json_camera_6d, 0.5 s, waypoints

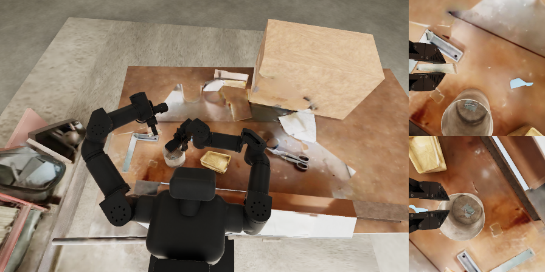R -136 68 1263, -14 43 89, -76 -63 18, 21. L -303 -23 1312, -3 51 86, 43 79 -45, 19. Camera 1297, 2 -51 -86
{"right": {"position": [-0.136, 0.068, 1.263], "rotation": [-0.637, 0.647, -0.418, -0.757, -0.626, 0.185], "gripper": 0.021}, "left": {"position": [-0.303, -0.023, 1.312], "rotation": [0.904, -0.356, 0.239, 0.428, 0.786, -0.447], "gripper": 0.019}}

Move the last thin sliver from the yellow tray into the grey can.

{"right": {"position": [0.066, 0.090, 1.258], "rotation": [-0.703, 0.595, -0.389, -0.706, -0.653, 0.275], "gripper": 0.022}, "left": {"position": [-0.303, -0.022, 1.312], "rotation": [0.904, -0.356, 0.237, 0.427, 0.787, -0.446], "gripper": 0.000}}
